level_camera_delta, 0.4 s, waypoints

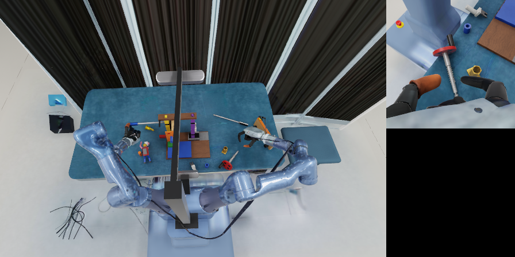R 279 1086 485, -53 75 -41, -59 3 81, 27, tips 3 101 111, -8 125 134, -13 79 74, -29 85 66, -47 88 59. L -385 1042 597, -21 -29 93, 0 96 30, 18, tips -3 104 108, 14 124 133, 23 76 91, 36 82 75, 55 87 71. Camera 1265, -1 88 48, 100 1 0

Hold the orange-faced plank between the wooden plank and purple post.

R500499500500500500503t500500499i500499500r500500500l500500500 L502495498500499504482t500499502i500500500r500500500
